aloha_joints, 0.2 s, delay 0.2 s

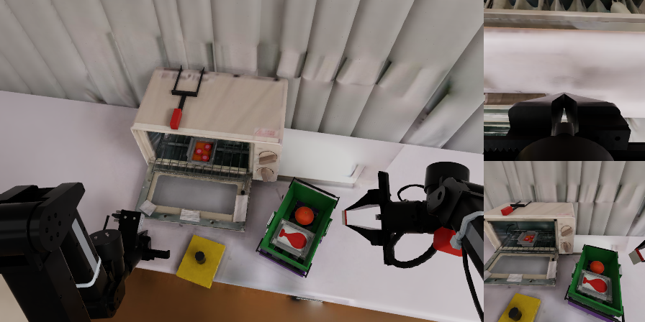R joints -12 97 63 -49 -43 67, 331 -187 172, 21 64 -74, 93 11 36, 29. L joints 9 116 6 70 9 8, 284 273 22, 74 -1 -67, 0 100 -1, 0. Camera 47 -2 793, 53 8 -84, 14 -99 0
[0.152, 2.018, 0.107, 1.220, 0.151, 0.134, 0.00, -0.208, 1.691, 1.100, -0.847, -0.755, 1.169, 0.34]

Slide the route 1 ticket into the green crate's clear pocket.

[0.152, 2.018, 0.107, 1.220, 0.151, 0.134, 0.00, -0.173, 1.635, 1.057, -0.786, -0.784, 1.593, 0.28]
